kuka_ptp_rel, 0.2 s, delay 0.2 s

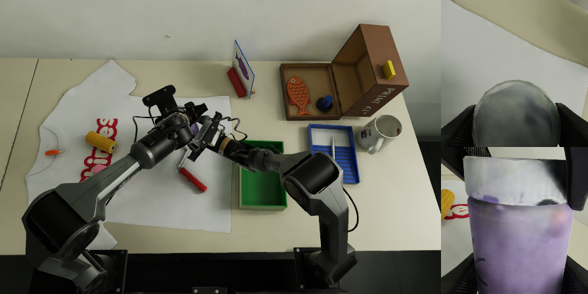R joints 36 121 -59 -26 -52 2, 394 73 110, 54 82 -18, 84 -52 17, 62. L joints -41 101 -79 35 49 -87, 390 90 179, 60 9 -79, 40 -89 21, 63. Camera 2 -1 874, 39 -3 -92, -2 -100 3

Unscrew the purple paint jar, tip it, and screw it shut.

R: PTP_REL {A1 -0.04, A2 0.04, A3 0.05, A4 -0.04, A5 -0.03, A6 0.00}
R: GRIP(47.1)
L: PTP_REL {A1 0.32, A2 -1.16, A3 2.20, A4 0.44, A5 -3.09, A6 2.59}
L: GRIP(47.2)
